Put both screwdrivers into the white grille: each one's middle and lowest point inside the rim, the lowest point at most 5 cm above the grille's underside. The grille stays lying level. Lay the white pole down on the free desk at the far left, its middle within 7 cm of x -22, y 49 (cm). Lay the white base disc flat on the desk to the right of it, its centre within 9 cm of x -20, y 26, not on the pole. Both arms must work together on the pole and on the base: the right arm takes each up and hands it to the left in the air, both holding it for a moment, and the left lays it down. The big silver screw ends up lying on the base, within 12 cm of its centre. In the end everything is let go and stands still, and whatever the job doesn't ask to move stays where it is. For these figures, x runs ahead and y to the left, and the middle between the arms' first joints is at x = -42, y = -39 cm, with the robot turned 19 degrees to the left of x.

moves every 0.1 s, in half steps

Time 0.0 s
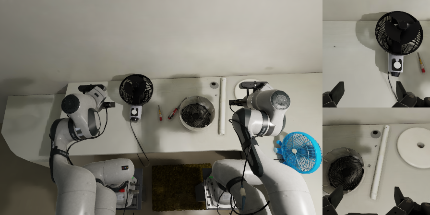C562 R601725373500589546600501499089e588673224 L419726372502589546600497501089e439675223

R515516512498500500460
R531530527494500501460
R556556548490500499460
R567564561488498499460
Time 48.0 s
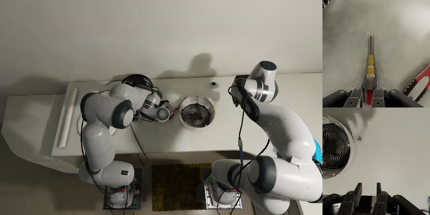C562 R611749381500600500600500502030e590648268 L493817397495591540599500514015e444663332

L499480492500500500485
L502456482500500500485
L510418467
L518400460
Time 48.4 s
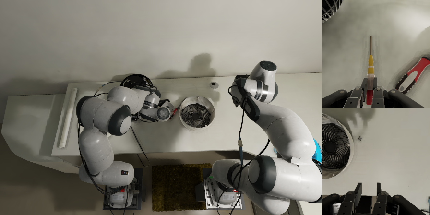C562 R611749381500600500600500502030e590648268 L495806393495591540599499514014e444658323

L538398460496500500490
L555404468494500501490
L581422483494500501490
L596436494494498503490
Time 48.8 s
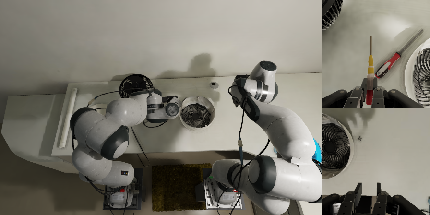C562 R611749381500600500600500502030e590648268 L509787388495592538599499514014e446651306

L612458508
L615470518
L615486524496500498490
L615488526
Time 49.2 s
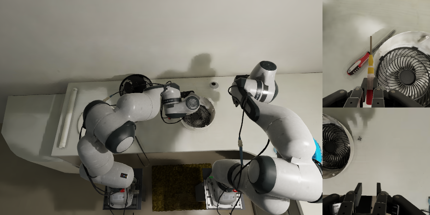C562 R611749381500600500600500502030e590648268 L533781391496593536599499514014e452655315

L607496525
L601504519498500502490
L564520515
L534528514
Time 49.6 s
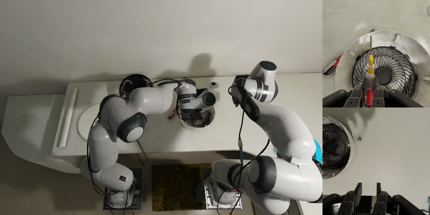C562 R611749381500600500600500502030e590648268 L550783394495594534599500514014e460663325

L509518507
L506504501
L500494502
L496498502
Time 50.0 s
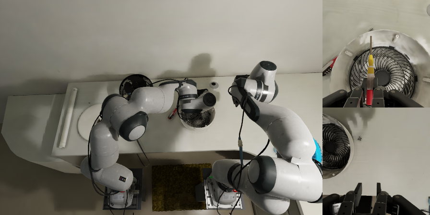C562 R611749381500600500600500502030e590648268 L551785395495594534599500514014e461665327

hold
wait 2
L502522496498500500490
L505548491
L507584493
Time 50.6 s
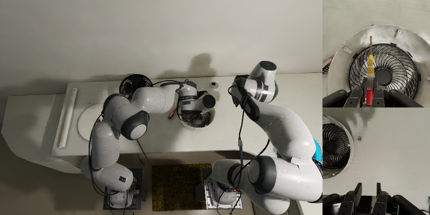C562 R611749381500600500600500502030e590648268 L551791393495594533599501514014e462667329

L506600499
L504588504
L504568504
L504542504
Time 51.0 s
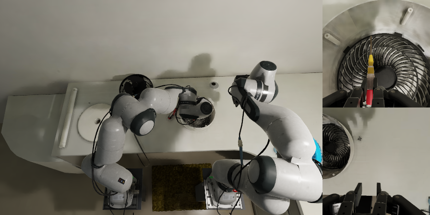C562 R611749381500600500600500502030e590648268 L551808393495594533599500514014e468675334

L504532502
L504516504500498498520
L502506504500498498520
L502500504500500500521
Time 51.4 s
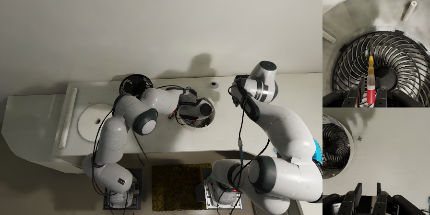C562 R611749381500600500600500502030e590648268 L552811393495594533599500515028e469676335

L500502500500500500511
L500474500
L500446500
L486402498494502501500
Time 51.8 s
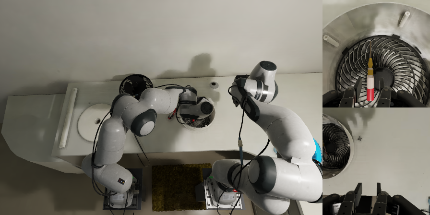C562 R611749381500600500600500502030e590648268 L552806394496594534599499515035e468674334

L469386493490504501500
R477508509506504499523 L437388493486504500500
R454514519510506497523 L416402489486504500500
R419528529516510496519 L396422485486504500500
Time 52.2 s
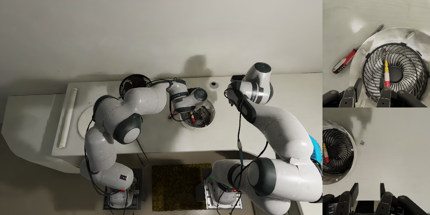C562 R604751384501600505600499499047e590649267 L539781393496596526599501512035e455659320

R403532537517514494510 L390432486488504497500
R392538540519514494500 L381448483490504497500
R387538538517512494500 L378454485492504497500
R389538538517514494500 L377462483492504499500
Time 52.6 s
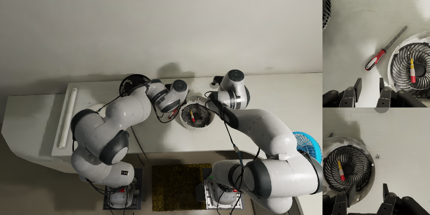C562 R581758392506598518599496489052e586648270 L513770391497598520599501510035e445649300

R389538536519516494500 L378466485490504497500
R386540528521516494500 L376470485490504497500
R388540524523516491500 L374468490490504497500
R389538516525520491500 L376468487492504499500
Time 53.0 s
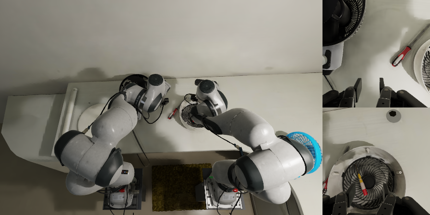C562 R557766397514594532597494476052e580647278 L486763389498599514600501508035e441647282

R393536512525520491500 L378468487492504499500
R434522507515512494500 L431482491494504499500
R436522501515512494500 L429482492494504499500
R460514500510508497500 L461490494
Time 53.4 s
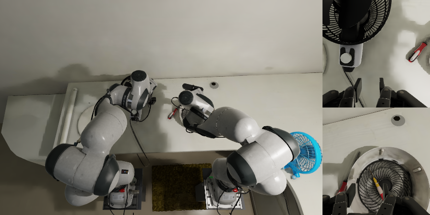C562 R541771397520588542594494466052e574648284 L469759387499600509600501506035e439648275

R424528490513510495500 L417478495494500499500
R458514501510510497500 L455488493
R431530495513510495500 L421480493494502499500e502504480
R460522498508508497500 L455488495e504502485
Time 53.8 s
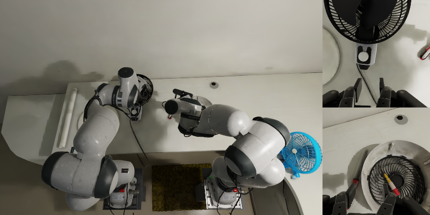C562 R531775396525585547592494460052e573648291 L457756387499600507600501505035e437648271

R429536492513510495500 L421478493494502499500
R429558496521516494500 L411476492494504499500
R408590490529520491500 L378468491492504499500
R440604501525520491500 L409474492494504499500
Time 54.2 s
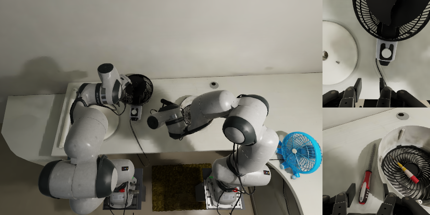C562 R514791392536575556586497449052e573658322 L435750385500600502600500504035e437648268

R463600508521516494500 L443484494494502499500
R481572506518510496500 L476494499
R490554505512508497500 L490498501
R497522506506506497500
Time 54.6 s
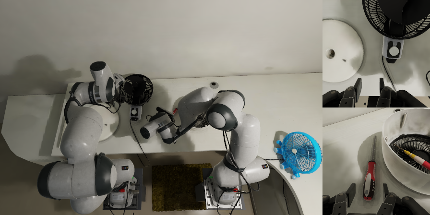C562 R510805392542567561582500443052e563671337 L430749384501600500600499503035e436648269

R499506506
R500496502
hold
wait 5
R507508513489504509500
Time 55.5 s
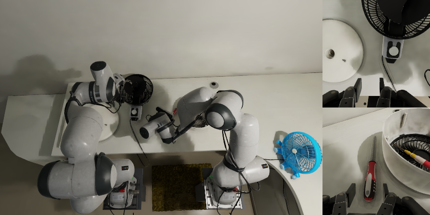C562 R510806393543568560581500442052e563673339 L430749384501600500600499503035e436648269

R515518527478508517500
R527534543478506517500
R529546541485504512500
R515546523494500505500
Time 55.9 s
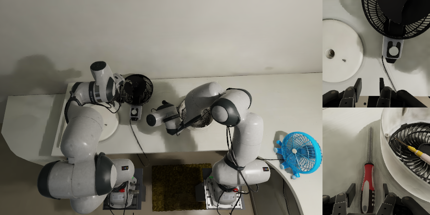C562 R516813400538579549579500438052e570674342 L430749384501600500600499503035e436648269

R508534521
R503516512500498500460
R498508504500500500460
R496502502500500500460
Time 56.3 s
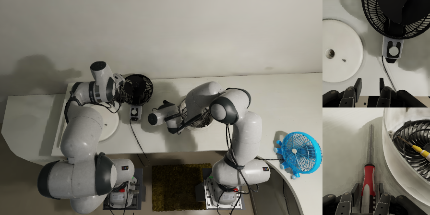C562 R517816402538579549579500439034e570676344 L430749384501600500600499503035e436648269

R498502502500500500461
R500504502500500500471
R500504502500500500475
R489482487500500500475
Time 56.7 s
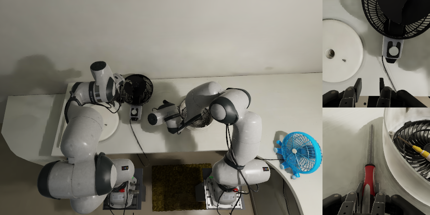C562 R516815402538579549579500438025e570675343 L430749384501600500600499503035e436648269

R479460474500500500475
R465422452496500502490
R461402440492500505490
R459394434489500507490
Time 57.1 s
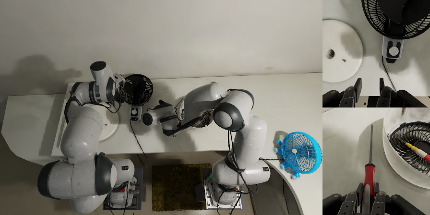C562 R508800392535582546579500439025e570666333 L430749384501600500600499503035e436648269

R461396436489500507490
R467392435487500509490
R475388434487500509490
R504392441485500510490
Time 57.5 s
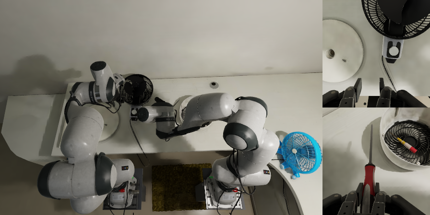C562 R501778379529588538579500439025e571654311 L430749384501600500600499503035e436648269

R516436464491500507490
R527448471490500505490
R515464474491500507490
R559446488489500511490
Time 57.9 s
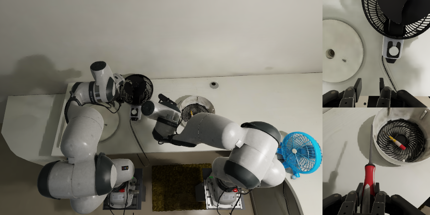C562 R505766374525592532579500438025e569649283 L430749384501600500600499503035e436648269

R604456491485500512490
R634478510485500514490
R627494516489498509490
R617514517491498509490
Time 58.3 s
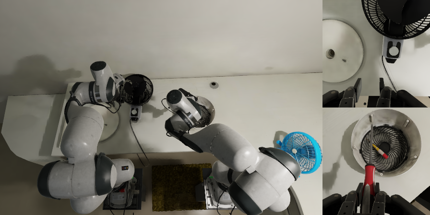C562 R531762376518596523579500438025e573650266 L430749384501600500600499503035e436648269

R610516516489500509490
R571528508489500509490
R539536506491500507490
R508524503496498504490
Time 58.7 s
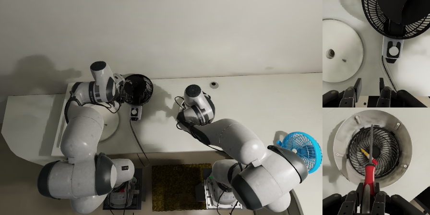C562 R544768378512598516579500438025e576649268 L430749384501600500600499503035e436648269

R504506502
R502494500
R502498496
hold
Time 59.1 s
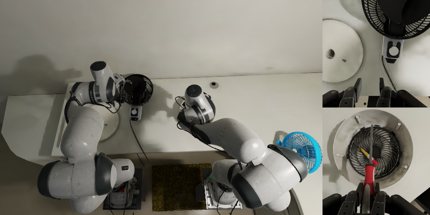C562 R544768378512598516579500439025e576649268 L430749384501600500600499503035e436648269

hold
hold
hold
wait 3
R500524502
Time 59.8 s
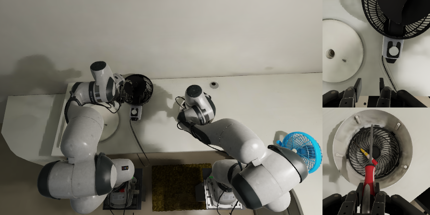C562 R544768378512598516579500439025e576649268 L430749384501600500600499503035e436648269

R500550504
R501586506
R501600508
R499590506
